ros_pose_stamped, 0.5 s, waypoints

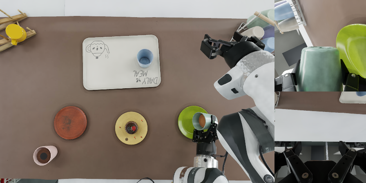R 674 -252 357, 74 8 -67, -9 100 2, 87. L 420 -310 81, 91 -21 -36, -24 43 -87, 68. Camera 443 -1 862, 12 -1 -99, 0 -100 1
right_pose: {position: {x: 0.6744, y: -0.2520, z: 0.3571}, orientation: {x: -0.038, y: 0.913, z: 0.026, w: 0.405}}
right_gripper: {position: 0.0867}
left_pose: {position: {x: 0.4201, y: -0.3103, z: 0.0814}, orientation: {x: -0.385, y: 0.728, z: -0.373, w: 0.427}}
left_gripper: {position: 0.0678}

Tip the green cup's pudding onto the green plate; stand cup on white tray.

right_pose: {position: {x: 0.6741, y: -0.2521, z: 0.3571}, orientation: {x: -0.038, y: 0.913, z: 0.026, w: 0.405}}
right_gripper: {position: 0.0873}
left_pose: {position: {x: 0.4241, y: -0.3156, z: 0.0837}, orientation: {x: -0.382, y: 0.725, z: -0.375, w: 0.434}}
left_gripper: {position: 0.0279}
